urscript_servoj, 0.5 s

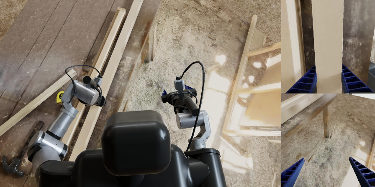R joints 1 -10 0 -120 -14 56 -95, 447 -231 116, 82 11 -56, 14 -99 2, 103. L joints -39 31 -29 -83 37 81 77, 440 172 24, 24 -9 -97, -37 -93 0, 45. Camera -48 -34 1260, 39 -2 -92, -8 -100 -1
servoj([0.0161, -0.1683, 0.0012, -2.0960, -0.2364, 0.9739, -1.6548]) # right
rq_move(0) # right
servoj([-0.6766, 0.5422, -0.5068, -1.4493, 0.6450, 1.4180, 1.3463]) # left
rq_move(143) # left

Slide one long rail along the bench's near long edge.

servoj([-0.6658, 0.5703, -0.4931, -1.5462, 0.6598, 1.4866, 1.3116]) # left
rq_move(255) # left
